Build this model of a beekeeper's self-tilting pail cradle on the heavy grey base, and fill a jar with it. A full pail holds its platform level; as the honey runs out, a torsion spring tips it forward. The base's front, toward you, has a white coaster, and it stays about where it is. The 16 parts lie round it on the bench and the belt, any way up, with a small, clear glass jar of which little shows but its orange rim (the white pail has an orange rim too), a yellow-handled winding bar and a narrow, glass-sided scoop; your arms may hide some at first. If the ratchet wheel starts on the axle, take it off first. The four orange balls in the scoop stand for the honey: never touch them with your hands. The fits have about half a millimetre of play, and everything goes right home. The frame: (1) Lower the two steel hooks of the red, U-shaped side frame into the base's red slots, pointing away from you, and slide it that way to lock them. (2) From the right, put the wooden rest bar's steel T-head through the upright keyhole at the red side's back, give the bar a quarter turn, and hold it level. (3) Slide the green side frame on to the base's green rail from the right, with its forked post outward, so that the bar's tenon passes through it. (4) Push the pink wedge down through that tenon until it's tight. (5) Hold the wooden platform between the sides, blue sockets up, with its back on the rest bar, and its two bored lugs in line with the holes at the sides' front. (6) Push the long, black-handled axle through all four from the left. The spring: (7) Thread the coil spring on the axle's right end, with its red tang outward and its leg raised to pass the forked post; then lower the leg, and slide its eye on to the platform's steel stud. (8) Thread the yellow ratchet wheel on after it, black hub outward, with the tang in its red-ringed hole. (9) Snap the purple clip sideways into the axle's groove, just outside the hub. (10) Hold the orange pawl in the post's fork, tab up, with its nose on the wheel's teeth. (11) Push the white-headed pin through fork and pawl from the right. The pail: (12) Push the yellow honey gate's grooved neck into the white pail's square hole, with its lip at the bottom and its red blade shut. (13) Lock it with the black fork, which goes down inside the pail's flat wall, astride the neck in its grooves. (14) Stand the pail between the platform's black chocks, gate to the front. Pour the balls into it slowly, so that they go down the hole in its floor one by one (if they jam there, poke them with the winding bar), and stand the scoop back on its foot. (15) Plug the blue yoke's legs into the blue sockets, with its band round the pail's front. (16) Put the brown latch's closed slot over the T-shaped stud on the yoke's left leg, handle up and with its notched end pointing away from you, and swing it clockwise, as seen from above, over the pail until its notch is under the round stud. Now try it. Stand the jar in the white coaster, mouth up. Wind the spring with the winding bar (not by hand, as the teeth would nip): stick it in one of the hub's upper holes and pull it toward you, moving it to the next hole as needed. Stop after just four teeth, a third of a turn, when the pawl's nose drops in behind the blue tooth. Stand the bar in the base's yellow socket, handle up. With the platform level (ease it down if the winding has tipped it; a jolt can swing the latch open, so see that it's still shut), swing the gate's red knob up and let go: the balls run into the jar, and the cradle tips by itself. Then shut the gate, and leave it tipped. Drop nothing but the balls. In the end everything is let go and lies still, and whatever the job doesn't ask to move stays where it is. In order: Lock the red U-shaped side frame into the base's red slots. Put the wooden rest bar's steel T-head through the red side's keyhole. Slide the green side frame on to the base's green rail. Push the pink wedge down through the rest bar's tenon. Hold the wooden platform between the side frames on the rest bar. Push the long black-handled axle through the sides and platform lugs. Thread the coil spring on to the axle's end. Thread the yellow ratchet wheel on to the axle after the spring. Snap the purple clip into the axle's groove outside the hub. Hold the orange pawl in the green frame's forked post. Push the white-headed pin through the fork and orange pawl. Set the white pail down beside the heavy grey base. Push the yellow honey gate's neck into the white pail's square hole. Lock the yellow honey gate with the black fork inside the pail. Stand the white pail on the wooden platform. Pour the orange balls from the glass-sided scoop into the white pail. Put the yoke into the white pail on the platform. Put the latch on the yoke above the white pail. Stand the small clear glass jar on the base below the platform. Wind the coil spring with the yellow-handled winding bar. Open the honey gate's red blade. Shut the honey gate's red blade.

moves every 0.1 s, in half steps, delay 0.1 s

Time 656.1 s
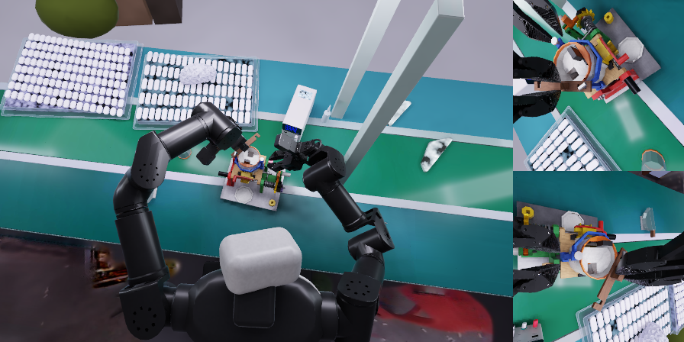C570 R509806370442579517525497597018e582762285 L484797383521596521435498576012e427695316

L506500488501538502490
L503500487501536502490
L501500486501536502490
L500500487500536503490
L498500488500534503490
